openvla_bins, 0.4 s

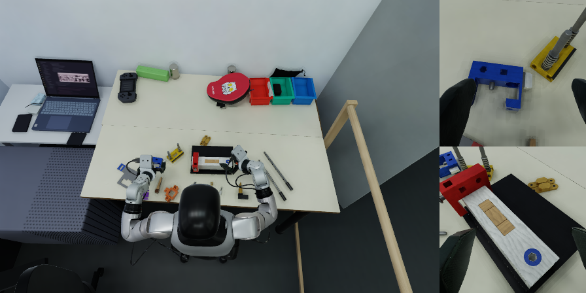R 34 52 1121, -72 -24 65, 63 -63 45, 82. L -297 76 1131, 9 -47 88, 100 3 -8, 81. Camera 1126, 2 -48 -88

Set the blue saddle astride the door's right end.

128 128 128 128 128 128 255 103 137 145 133 128 140 254
